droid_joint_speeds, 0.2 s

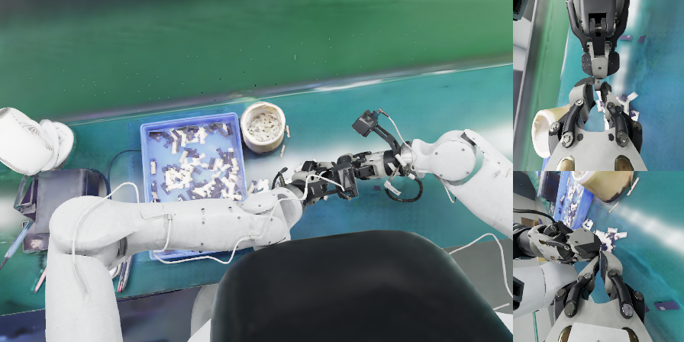R joints -64 -22 49 -100 13 -21 49, 353 -192 90, 14 81 -58, 48 -56 -67, 1. L joints 17 -77 18 -99 54 23 -30, 356 -166 85, 45 -69 -56, -86 -18 -47, 10. Camera 184 29 978, 21 -3 -98, -15 -99 0

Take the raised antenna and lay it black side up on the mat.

[0.00, 0.00, 0.00, 0.00, -0.01, 0.01, 0.00, 1.00, 0.00, 0.01, 0.00, 0.00, 0.00, 0.00, 0.00, 0.97]
